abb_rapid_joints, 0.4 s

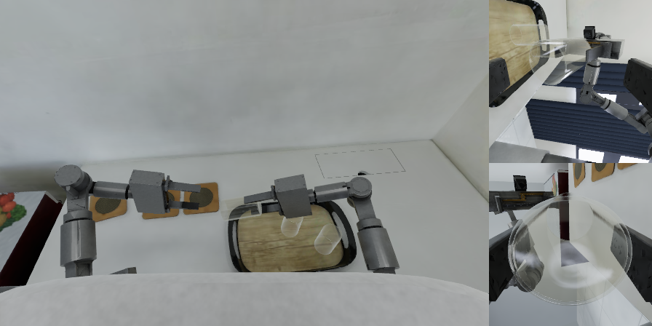R joints 119 -89 -91 -69 74 91 7, 429 -28 239, 0 95 -31, 1 -31 -95, 65. L joints -105 -104 75 -96 -66 109 -13, 443 145 262, 1 -98 -19, -1 -19 98, 94. Torso joints 344. Base. Head 0 50. Camera 60 -2 871, 65 -1 -76, -1 -100 0
T_ROB_R: MoveAbsJ [119.0,-89.1,-91.5,-68.8,73.5,91.3,6.9], vmax, fine, tool0;
T_ROB_R: g_MoveTo 64.7;
T_ROB_L: MoveAbsJ [-104.6,-103.5,74.5,-96.3,-66.3,109.0,-13.2], vmax, fine, tool0;
T_ROB_L: g_MoveTo 93.7;
Set_torso [344.2];
Set_base [0.0,0.0,0.0];
Set_head [0.0,49.8];

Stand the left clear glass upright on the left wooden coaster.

T_ROB_R: MoveAbsJ [117.6,-91.3,-86.4,-56.6,84.7,91.8,-6.1], vmax, fine, tool0;
T_ROB_R: g_MoveTo 58.3;
T_ROB_L: MoveAbsJ [-101.6,-104.0,77.0,-89.7,-74.5,102.0,-7.6], vmax, fine, tool0;
Set_base [0.0,0.0,-0.1];
